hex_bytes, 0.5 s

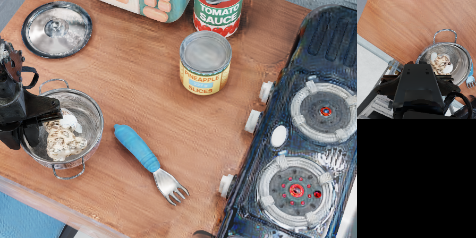R -180 605 301, 0 100 -1, 97 1 22, 9. Camera 666, 0 88 47, 100 0 0

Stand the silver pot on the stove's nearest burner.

7CD85E7DF8107D581CFFF
